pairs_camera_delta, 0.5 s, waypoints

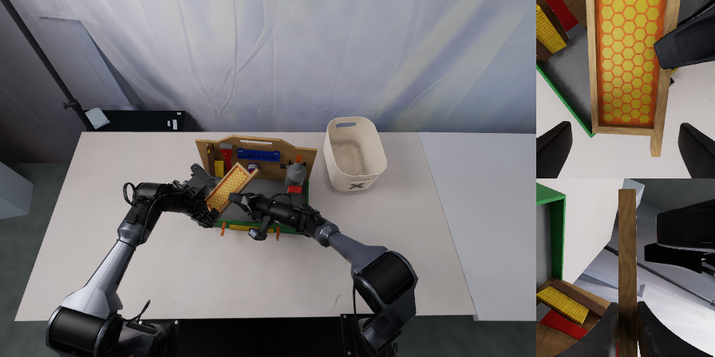R -95 56 841, -90 -26 36, -31 -22 -93, 14. L -172 75 823, 28 18 94, 70 63 -33, 87. Camera 988, 2 -48 -88

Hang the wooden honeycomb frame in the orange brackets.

R: position x=+17 y=+44 z=-15 rotation rx=-15.3 ry=+8.8 rz=+10.0 grip=-4 | L: position x=-86 y=+5 z=-30 rotation rx=+0.4 ry=-6.8 rz=-12.1 grip=+2
